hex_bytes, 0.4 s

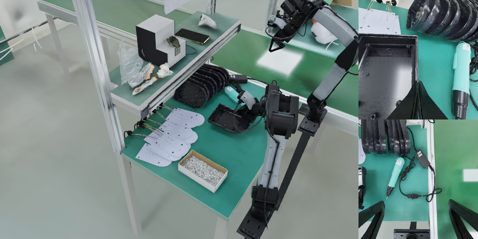R 451 757 1276, -39 89 24, 57 2 82, 98. L 283 977 1056, -60 58 55, 54 -21 81, 2. Camera 1059, 0 70 72, 100 0 0

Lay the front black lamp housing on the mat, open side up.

8008008008008008000006827E97C18C47EA91DFFF
